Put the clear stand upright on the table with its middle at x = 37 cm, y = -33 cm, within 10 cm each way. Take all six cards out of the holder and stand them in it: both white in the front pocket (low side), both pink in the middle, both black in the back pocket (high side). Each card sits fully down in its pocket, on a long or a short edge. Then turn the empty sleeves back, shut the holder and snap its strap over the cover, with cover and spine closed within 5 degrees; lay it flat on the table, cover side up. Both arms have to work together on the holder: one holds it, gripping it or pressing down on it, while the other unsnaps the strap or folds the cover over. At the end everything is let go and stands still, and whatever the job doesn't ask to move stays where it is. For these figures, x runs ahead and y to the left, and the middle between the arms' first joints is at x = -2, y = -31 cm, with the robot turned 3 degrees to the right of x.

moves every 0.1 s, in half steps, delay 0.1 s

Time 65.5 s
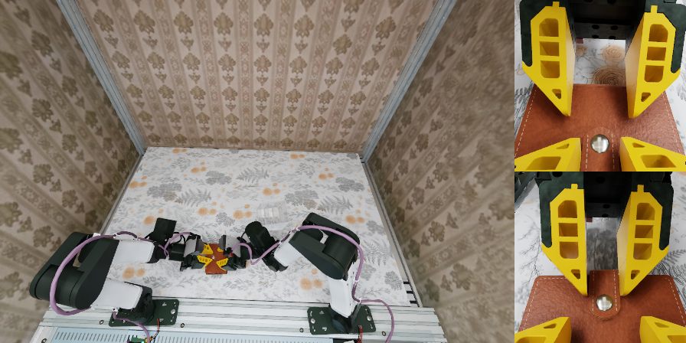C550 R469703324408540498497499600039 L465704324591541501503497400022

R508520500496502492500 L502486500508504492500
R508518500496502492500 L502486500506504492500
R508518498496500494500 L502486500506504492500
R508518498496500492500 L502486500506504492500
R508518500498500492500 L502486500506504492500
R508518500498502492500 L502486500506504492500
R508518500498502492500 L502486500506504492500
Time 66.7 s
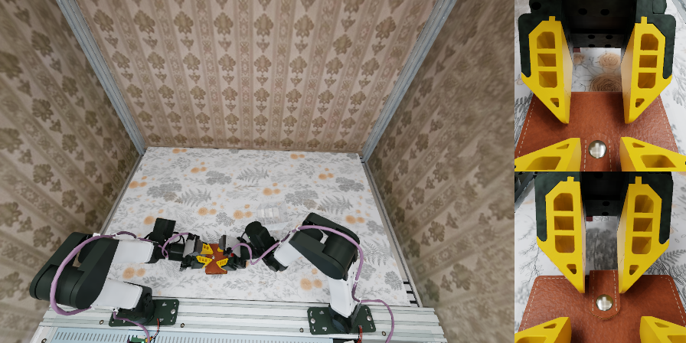C550 R469703324408540498497499600039 L465702324593538500501499400022

R508518500496500492500
R508518498496500494500
R508518498496500494500 L500500502503500512514
R508518500498502492500 L500502504503500524500
R508518500498502492500 L500504506504500536505
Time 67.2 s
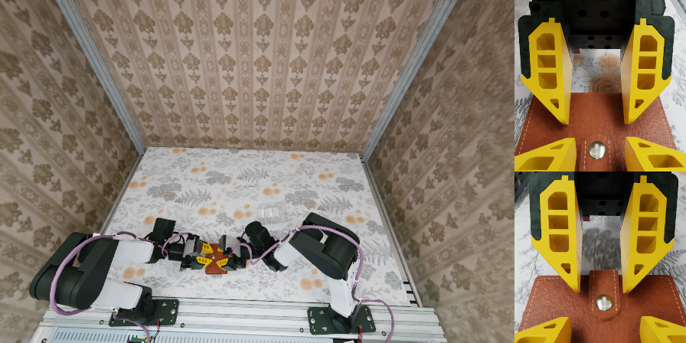C550 R469703324408540498497499600039 L465702324592539500500499400035

R508518500496502492500 L500506510504498544500
R508518500496500494500 L498516510500496544500
R508518498496500494500 L494526506498494542500
R508518500496500492500 L490524506495492532500
R508518500498502492500 L490522510497492524500
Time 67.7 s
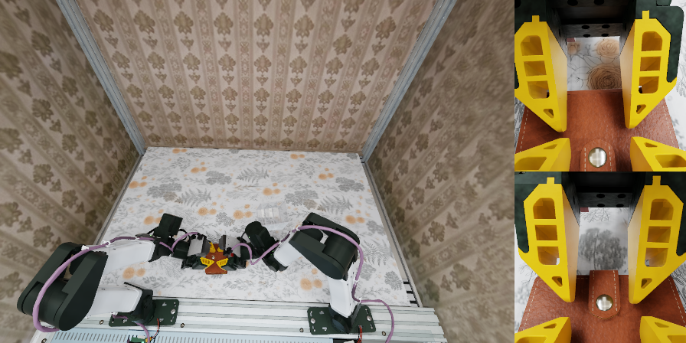C550 R469703324408540498497499600039 L467704323583556498497501400034

R508518500498502492500 L495518512499492516500
R508518500496502492500 L497514514501494512500
R508518498496500492500 L497514512501492512500
R508518498496500494500 L495514512499494514500
R508518498496500492500 L495514512499494514500
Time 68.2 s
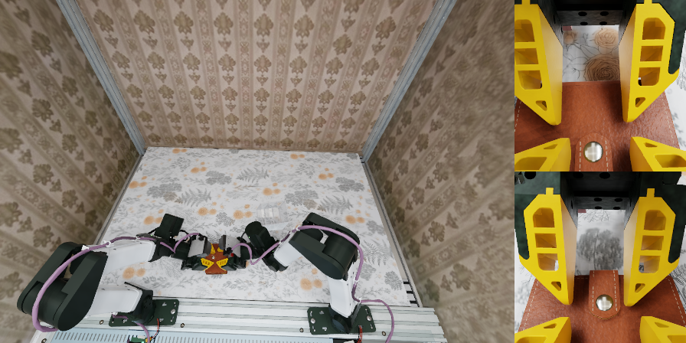C550 R469703324408540498497499600039 L466704323582557498498500400034

R508518500496500492500 L494514510501494514500
R508518500498502492500 L494514510499494514500
R508518500498502492500 L494514510499494514500
R508518500498502492500 L494514510501494514500
R508518500496500492500 L494514510501494514500
R508518498496500494500 L494514510499494514500
R508518498496500494500 L494514510499494514500
R508518498496500492500 L494514510501494514500
R508518500498500492500 L494514510501494514500
R508518500498500492500 L494510510499494514495
R508518500496500492500 L496506510499494514495
R508518500496500494500 L496506510499494512495
R508518500496500492500 L496506508499494512495
R508518500498502492500 L496504508498494510495
